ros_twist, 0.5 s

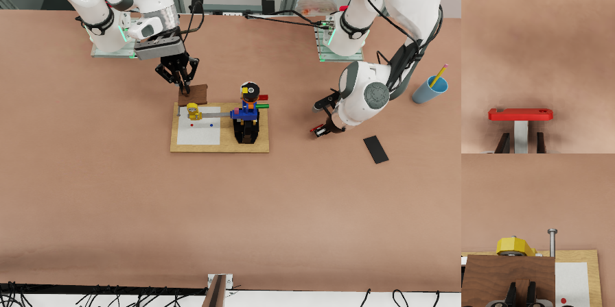R 408 -118 274, 49 20 -85, 4 -98 -21, 13. L 434 390 19, -14 -6 -99, -48 88 2, 28. Camera 840 27 936, -32 0 -95, -1 100 0

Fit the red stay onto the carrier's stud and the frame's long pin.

right_twist: {linear: {x: 0.000, y: 0.000, z: 0.000}, angular: {x: 0.00, y: 0.00, z: 0.00}}
right_gripper: {position: 0.000}
left_twist: {linear: {x: 0.000, y: 0.000, z: -0.001}, angular: {x: 0.00, y: 0.00, z: 0.00}}
left_gripper: {position: 0.025}
